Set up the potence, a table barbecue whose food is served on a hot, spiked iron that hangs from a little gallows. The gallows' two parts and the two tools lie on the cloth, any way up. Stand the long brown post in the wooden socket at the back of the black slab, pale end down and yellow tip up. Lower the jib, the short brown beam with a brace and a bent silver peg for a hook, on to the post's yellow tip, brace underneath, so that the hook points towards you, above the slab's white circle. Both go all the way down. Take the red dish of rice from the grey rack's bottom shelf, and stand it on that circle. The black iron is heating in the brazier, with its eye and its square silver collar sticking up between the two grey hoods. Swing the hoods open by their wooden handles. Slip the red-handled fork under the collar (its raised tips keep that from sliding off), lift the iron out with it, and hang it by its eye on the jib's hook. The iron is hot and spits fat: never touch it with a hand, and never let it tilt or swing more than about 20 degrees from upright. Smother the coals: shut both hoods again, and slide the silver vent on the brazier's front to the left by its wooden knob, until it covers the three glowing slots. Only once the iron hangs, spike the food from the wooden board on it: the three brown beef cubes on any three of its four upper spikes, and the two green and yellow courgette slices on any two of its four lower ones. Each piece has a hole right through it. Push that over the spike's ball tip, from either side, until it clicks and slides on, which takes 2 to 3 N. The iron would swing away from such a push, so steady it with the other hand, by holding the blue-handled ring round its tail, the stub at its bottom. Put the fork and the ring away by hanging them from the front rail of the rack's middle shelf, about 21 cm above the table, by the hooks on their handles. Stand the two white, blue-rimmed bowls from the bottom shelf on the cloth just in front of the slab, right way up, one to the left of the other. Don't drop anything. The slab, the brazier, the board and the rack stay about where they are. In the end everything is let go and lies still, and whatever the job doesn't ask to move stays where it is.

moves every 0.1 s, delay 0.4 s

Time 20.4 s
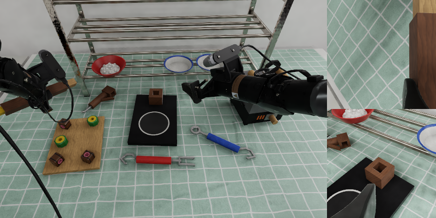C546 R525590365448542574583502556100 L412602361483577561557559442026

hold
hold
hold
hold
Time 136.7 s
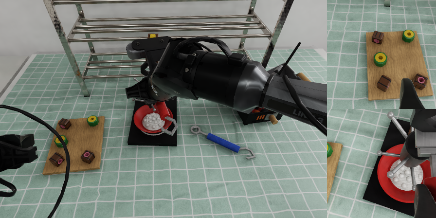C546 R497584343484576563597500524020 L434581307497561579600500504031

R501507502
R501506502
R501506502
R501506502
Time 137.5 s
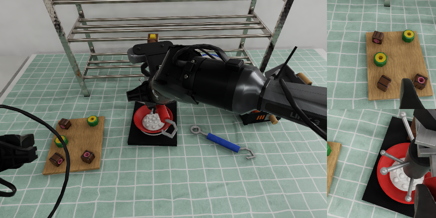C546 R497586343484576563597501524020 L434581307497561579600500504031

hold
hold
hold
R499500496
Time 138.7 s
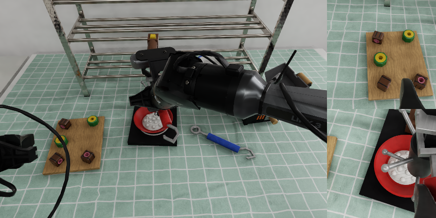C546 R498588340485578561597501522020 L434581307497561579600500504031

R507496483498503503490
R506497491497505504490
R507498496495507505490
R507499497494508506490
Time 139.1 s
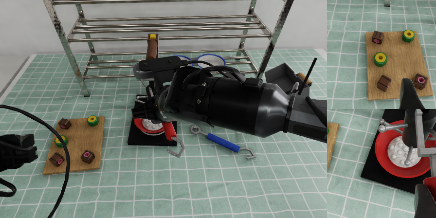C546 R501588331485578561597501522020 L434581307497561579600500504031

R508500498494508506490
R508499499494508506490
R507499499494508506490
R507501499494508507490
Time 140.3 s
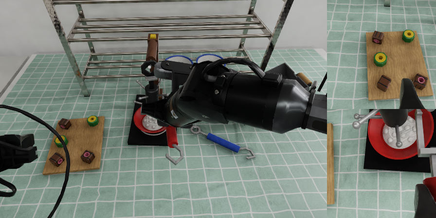C546 R504591328483585550598521498020 L434581307497561579600500504031

R502496498495508508490
R502496498495508508490
R502495499495507508490
R502496499495507507490
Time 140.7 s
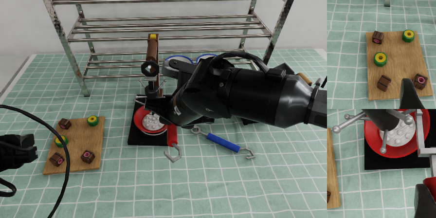C546 R505592328482587546596526488020 L434581307497561579600500504031

R502496499495507507490
R501496499495507507490
R501495499496508508490
R501494499496508508490
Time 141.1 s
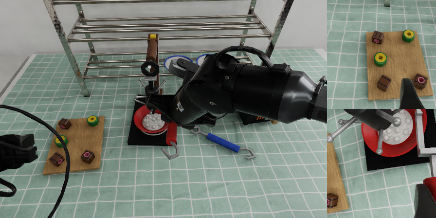C546 R506593328480588543592532478020 L434581307497561579600500504031

R501494499496507508490
R501495499495507508490
R501495499495507507490
R501495498495507507490
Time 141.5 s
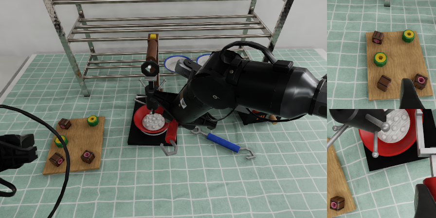C546 R506593328477589540587537468020 L434581307497561579600500504031

R501495499495507507490
R501494499495507508490
R501494499495508508490
R500493499496508508490
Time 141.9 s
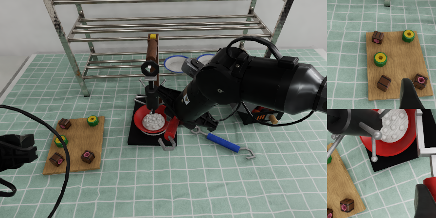C546 R507593328474590536582540458020 L434581307497561579600500504031

R500494499496508507490
R500494499497505505490
R500495498499502503490
R500495498
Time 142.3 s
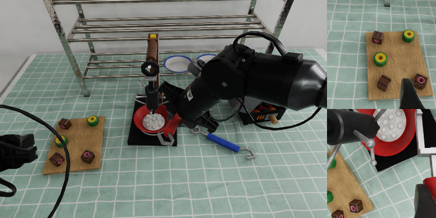C546 R507593328471590533574543449020 L434581307497561579600500504031

R500495498
R499494499
R499494499
R499495499
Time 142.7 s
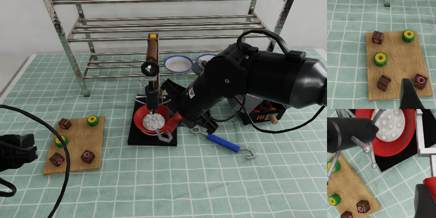C546 R507593328470590532571544445020 L434581307497561579600500504031

R500497499
R499498499
hold
hold
hold
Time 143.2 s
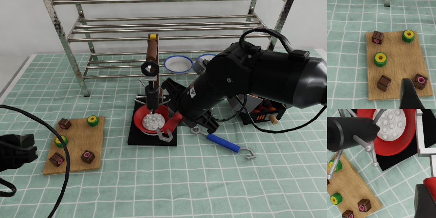C546 R507591328469589533570545445020 L434581307497561579600500504031

R500500500498502502490
R500499501496505504490
R501499501495507506490
R501498502495508507490
R502498503495508507490
R502498503495508507490
R502499502494508506490
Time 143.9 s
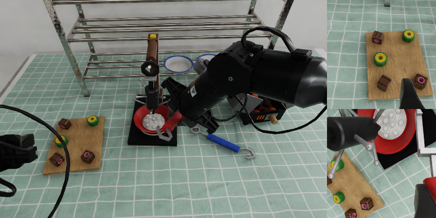C546 R507591328467589531567545441020 L434581307497561579600500504031

R502499502494508506490
R502499502494508506490
R502498503494508507490
R502497503494509507490
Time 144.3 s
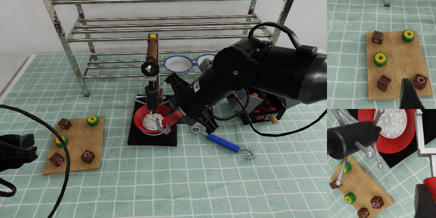C546 R507590328463588529558547433020 L434581307497561579600500504031

R502497503494509507490
R502496503494509507490
R502496503494509508490
R501496504495509508490
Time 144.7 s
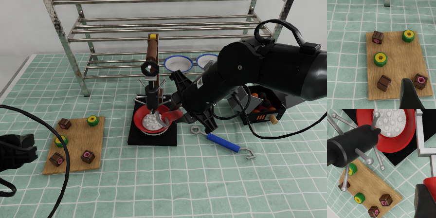C546 R507590329459587527549546426020 L434581307497561579600500504031

R501496504495509507490
R502497504494508507490 L498495507502500501506
R502497503494508507490 L497490513505499502506
R502497503495507507490 L496482525509500504500
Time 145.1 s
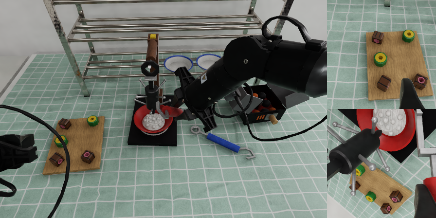C546 R507588330455585526538545419020 L434581307497561579600500504031

R502497503495507506490 L495475534513500506500
R502498503496506505490 L496473535513500506500
R502498503496506504490 L502472535514502505500
R501498503496506504490 L507471536515504505500
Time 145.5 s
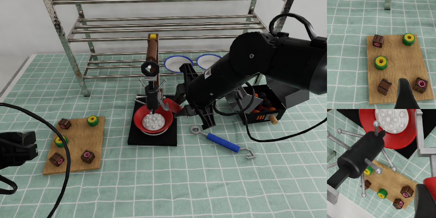C546 R507587331451583525527543414020 L433580310496558581600501504036

R501498503496506505490 L511472536515506504500
R502497503496506505490 L517472535515508503500
R502496503496506505490 L522472534515510503500
R502497503496506505490 L523475530513510502500
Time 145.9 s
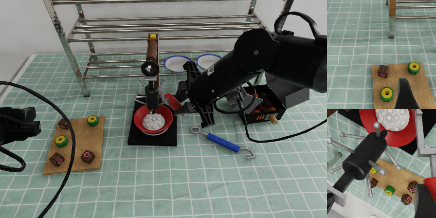C546 R507586331448582525520540411020 L433572321494545589600507503036

R502497503496506505490 L526476528513511502500
R502497504496506505490 L529476527513512502500
R502497503496505505490 L527479524512511502500
R502497503496506505490 L531480521512513501500
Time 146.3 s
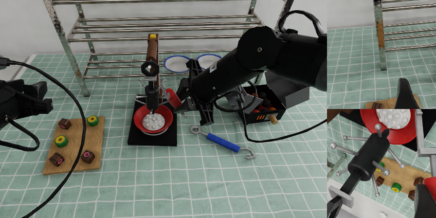C546 R507584332446580525513538408020 L439565332502531595599511495036

R502496504496506506490 L535481520512514500500
R502497503496506505490 L532484516510513500500
R502497504496506505490 L535486513509514499500
R502497504496506505490 L539488511509516498500
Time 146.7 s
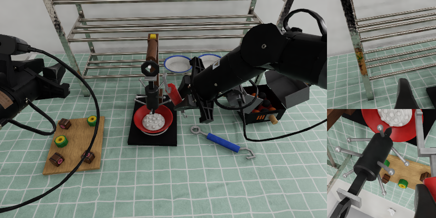C546 R507583333443578525507535407020 L447560340513519597598514484036

R502498503496505505490 L534490509507514498500
R502497504496506505490 L537492506506516498500
R502496504495506506490 L540494503506517498500
R502497504496506505490 L534496502504515498500
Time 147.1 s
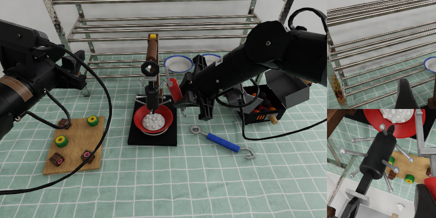C546 R507582334440576526499531405020 L459556344529509595594516470036

R503496504496506505490 L536498499504516498500
R503496504496506505490 L539499496503518497500
R503497503496505505490 L532500496502515497500
R502496504496506505490 L534502493501517497500
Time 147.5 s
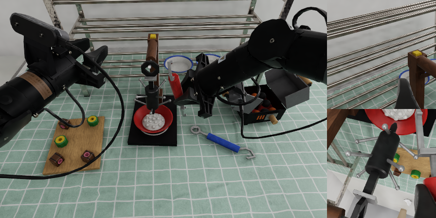C546 R507580335438574526492527404020 L471555346546503589587517455036

R502495504495506506490 L537503491500519497500
R502497504496505505490 L529502493500515498500
R502496504496506505490 L529504490499515498500
R502496504496506505490 L527505488499515498500
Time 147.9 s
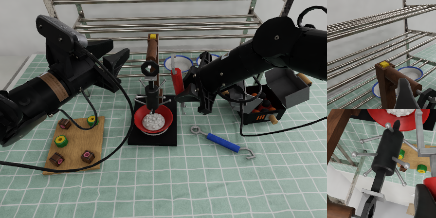C546 R507579336436572527486524404020 L481555344560500580579516440036

R503496504496505505490 L526506489498515497500
R503496504497505505490 L523505489498513498500
R503496503497505505490 L519504490498511498500
R502497503497504504490 L516504492498510498500
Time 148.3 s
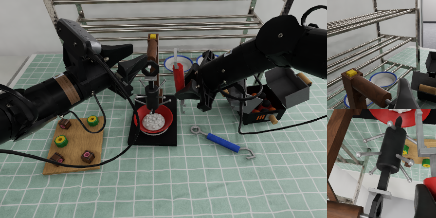C546 R508578337434569528480519404020 L491557340574499567567514427036

R502498503497504503490 L513503494499508498500
R502498503497503503490 L510503495499506499500
R502499502498503503490 L508502497499505499500
R502498502498503503490 L507502497499505499500
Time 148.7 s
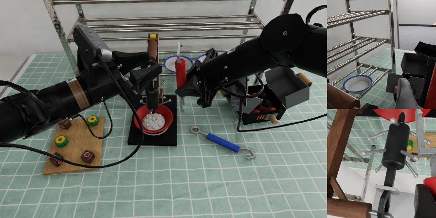C546 R508576338432567529475516405020 L498559336582498557556511418036

R502498502498503503490 L507502497498505499500
R502498502498503502490 L508502497498505499500
R502499502498502502490 L506501498499504499500
R501500502 L504500500
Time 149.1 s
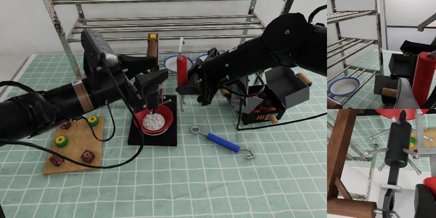C546 R508575339431566530472514405020 L500560334586498551551510415036

R501500501 L502500501
L501499502
L501500503
L501500503
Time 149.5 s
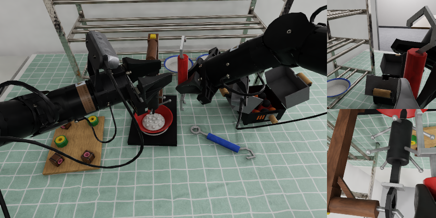C546 R508575339430565530470512405020 L502561332588498547547509412036

L501500502
hold
hold
hold
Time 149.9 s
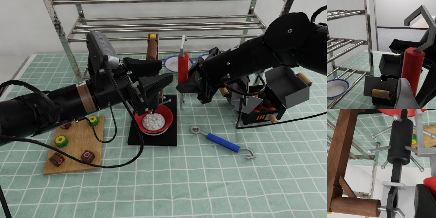C546 R509575340430565531470512405020 L502561332588498547547509412036

hold
L502499502
L504499503
L509498506
L513497510
L510498510
L509499510
L508500509
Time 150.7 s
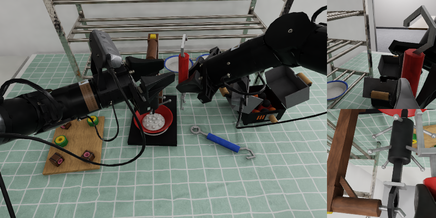C546 R509574340430564531469512405020 L504560332589498545545509411036

L509500509
L507500508
L506500508
L505500507
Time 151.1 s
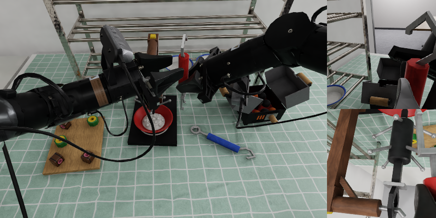C546 R509575340430564531469512405020 L509560335589498545545509411036

L505501507
L504501506
L503501506
L502501505
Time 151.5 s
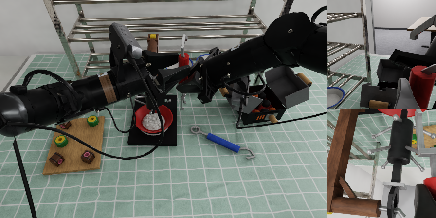C546 R509575340430565530470511405020 L511559336589498545545508411036

L500500504
L499500504
L498500504
L498500503
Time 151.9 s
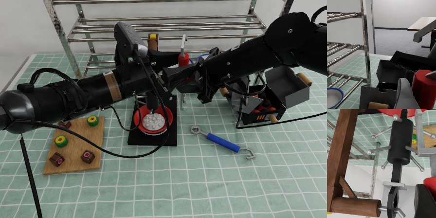C546 R509575340430565530470511405020 L513560337589498545545508411036

L498501503500498501463
L499501503500498501463
L499500502500499500479
L499500501500499500481
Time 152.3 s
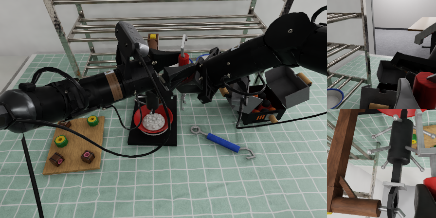C546 R509575340430565530470511405020 L513559337589498545545508411036

L499500501500499500481
L499500500500500500481
hold
hold
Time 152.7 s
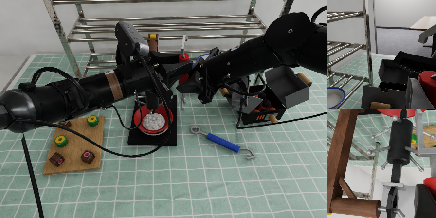C546 R509575340430565530470511405020 L513560338589498546546508412020

hold
hold
R500500501500500500514
R500500501500500500512
R500500501500500500510
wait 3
R504497499
R507494497
